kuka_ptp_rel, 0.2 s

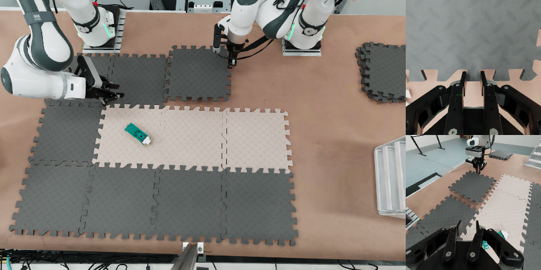R joints 11 4 -1 -130 41 111 -134, 416 -296 215, -34 55 -76, 86 52 -1, 42. L joints -37 1 -25 -155 -1 161 32, 201 149 92, 3 -7 -100, -100 4 -3, 25. Camera 872 45 1041, -32 -2 -95, -2 100 -1

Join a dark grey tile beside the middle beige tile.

R: GRIP(42.2)
L: PTP_REL {A1 -0.63, A2 1.98, A3 0.47, A4 2.34, A5 3.19, A6 -1.70, A7 -2.75}
L: GRIP(0.2)
